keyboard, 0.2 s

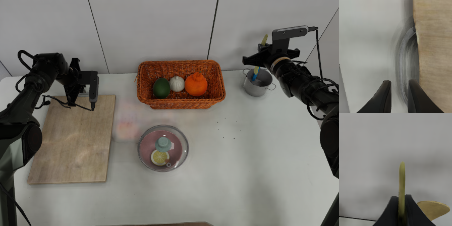R 296 537 606, -8 32 94, 99 -9 11, 4. L -314 687 558, 3 93 37, -1 37 -93, 13. Camera 750, 0 84 55, 100 0 0

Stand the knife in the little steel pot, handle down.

R> r1 x4 L> x1
